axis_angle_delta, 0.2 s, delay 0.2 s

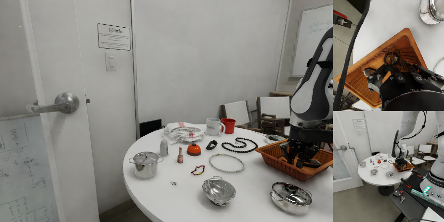R 409 -128 39, 0 0 -100, 84 54 0, 24. Camera 430 639 403, 61 -75 -25, -78 -63 1

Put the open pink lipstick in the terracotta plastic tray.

position: 0.2 0.0 4.2; rotation: -0.85 -0.25 -0.46 0.1; gripper: 2.4
